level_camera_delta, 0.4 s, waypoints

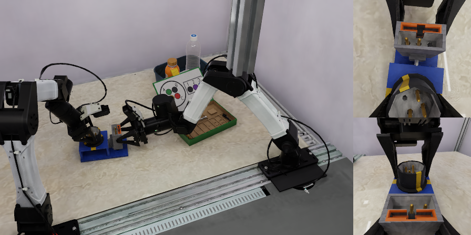R -204 846 919, -97 17 -19, -19 -1 98, 58. L -292 830 902, 47 87 15, 29 1 -96, 56. Camera 909, 0 64 77, 100 1 0

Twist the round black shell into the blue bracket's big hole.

R500500501500500500459 L499501499498504498459
